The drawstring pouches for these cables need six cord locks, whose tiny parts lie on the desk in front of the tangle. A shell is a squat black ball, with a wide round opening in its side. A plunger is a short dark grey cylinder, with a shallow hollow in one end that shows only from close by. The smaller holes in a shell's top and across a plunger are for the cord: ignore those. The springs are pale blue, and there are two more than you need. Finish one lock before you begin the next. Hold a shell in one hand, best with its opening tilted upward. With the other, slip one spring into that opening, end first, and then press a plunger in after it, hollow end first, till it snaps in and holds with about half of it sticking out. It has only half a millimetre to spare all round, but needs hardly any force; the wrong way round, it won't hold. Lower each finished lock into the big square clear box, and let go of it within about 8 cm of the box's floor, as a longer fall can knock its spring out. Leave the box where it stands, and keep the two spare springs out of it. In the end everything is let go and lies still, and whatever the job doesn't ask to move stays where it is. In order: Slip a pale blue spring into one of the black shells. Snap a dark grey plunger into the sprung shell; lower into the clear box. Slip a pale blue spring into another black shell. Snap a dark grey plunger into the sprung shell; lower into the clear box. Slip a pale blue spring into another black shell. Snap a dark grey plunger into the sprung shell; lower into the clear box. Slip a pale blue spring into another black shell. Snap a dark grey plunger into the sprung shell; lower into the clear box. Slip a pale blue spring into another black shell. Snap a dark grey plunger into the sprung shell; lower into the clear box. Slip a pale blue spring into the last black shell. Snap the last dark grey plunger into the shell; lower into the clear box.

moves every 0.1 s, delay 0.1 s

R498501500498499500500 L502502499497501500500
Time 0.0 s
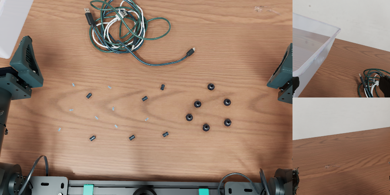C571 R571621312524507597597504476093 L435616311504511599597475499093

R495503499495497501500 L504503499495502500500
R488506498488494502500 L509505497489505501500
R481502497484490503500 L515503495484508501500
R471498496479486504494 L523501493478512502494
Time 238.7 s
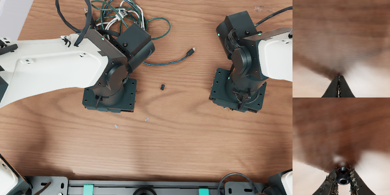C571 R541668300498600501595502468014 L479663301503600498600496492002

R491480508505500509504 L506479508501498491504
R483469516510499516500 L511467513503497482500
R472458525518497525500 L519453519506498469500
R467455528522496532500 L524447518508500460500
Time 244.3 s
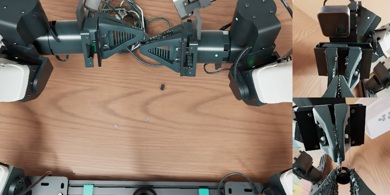C571 R493622314400503504505561579014 L491614316600502502503441419002

L500503499
L500501499
hold
hold
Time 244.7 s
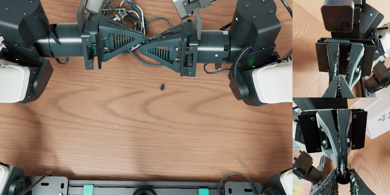C571 R493622314400503504505561579014 L491615316600503502503440420002

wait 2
L500500500501500500517
L500500500500500500517
L500500500500500500510
hold
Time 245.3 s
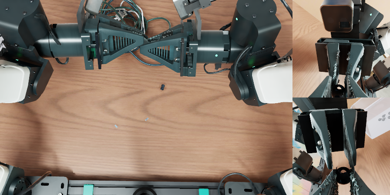C571 R493622314400503504505561579014 L491615316600503502503440420018

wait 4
L500497502
L500494504
R505502501500502500500 L495491505
R510505501500503500500 L491487507
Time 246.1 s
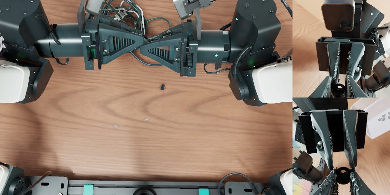C571 R493622314400503504505561579014 L491616316600503502503439421018

R524506509501508500500 L482484506
R538507516500513500500 L474480506505500499500
R552508524499518500500 L479483505502499500508
R560505528499521500500 L488488504498498502508
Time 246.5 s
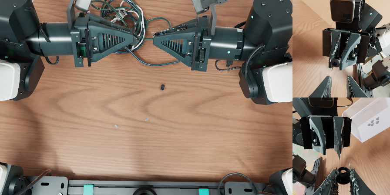C571 R501623319401502516514560579014 L485616317600505503505434425020

R561503529499521500500 L500499506491494506500
R558502527499520500500 L506506510487490510500
R549503522498517500500 L513514514483487517500
R543502521498515500500 L519520516481485523500
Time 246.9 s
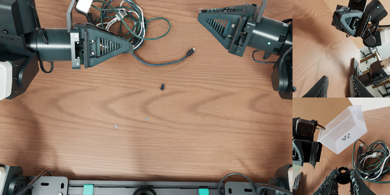C571 R522622331409502541534559573014 L485622315599515505515419444026

R534501518499512500500 L520524517484485530500
R529499517500510500500 L519526518486486535500
R520501512499508500500 L517530519488487540500
R515503509498506501500 L515535519489488543500
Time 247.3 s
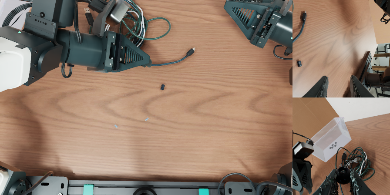C571 R533621336415502552543559568014 L494632314587549502547417470026

R509505506498504501500 L513536517493491545500
R506505505498503501500 L510535517497493546500
R504505504497502501500 L508531516501496543500
R504506503497502501500 L505528516504498540500
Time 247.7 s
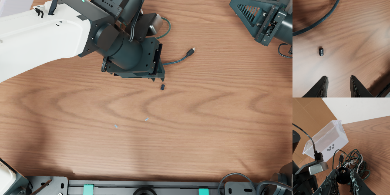C571 R535620337416501554545558568014 L501645312553584491582446480026

R504506503497502501500 L503523517507499535500
R504507503497502501500 L503520517508500531500
R503506503497502501500 L502516516509500525500
R502503502 L501514514508500520500
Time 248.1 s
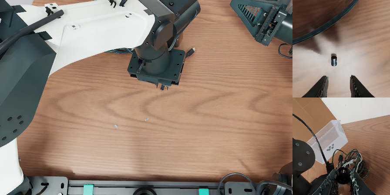C571 R535621338416502554545560567014 L506655312519598490594479474026

L499509513507499514500
L499505513507498509500
L500500512506497505500
L501497511505497503500
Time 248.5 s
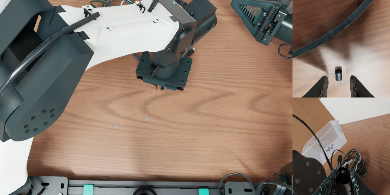C571 R536622338417502555545561565014 L506660312505600493595493471026

L502495510504497502500
L502495509504498501500
L502495509504498501500
L501495508503498501500
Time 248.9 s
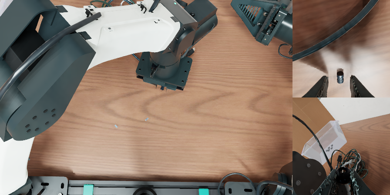C571 R536622338417502556545561565014 L506660313504600494596494471026

L502496507503498501500
L501498504
hold
hold
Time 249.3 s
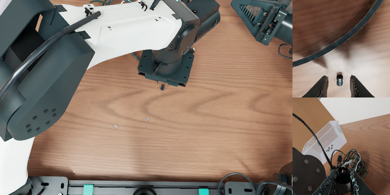C571 R536622338417502556545561565014 L507659315504600497596496473026

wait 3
L501503499
L501505498
L501507497
L499508497
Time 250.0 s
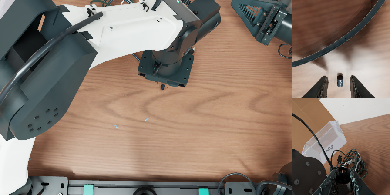C571 R536622338417502556545561565014 L507659315503600497596496473026

L499510498
L497510498
L496511496
L495509496
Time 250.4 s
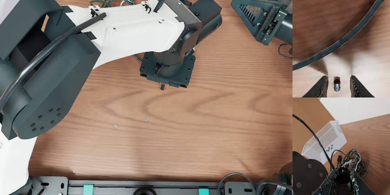C571 R536622338417502556545561565014 L508660315504600498596496473026

L495508495
L494508495
L494508495
L494508495
L494508495
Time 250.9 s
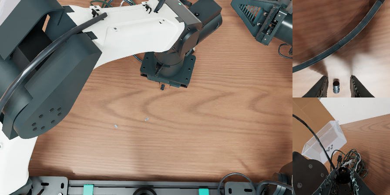C571 R536622338417502556545561565014 L508661315504600498596496473026

L495506496
L498503498
hold
hold
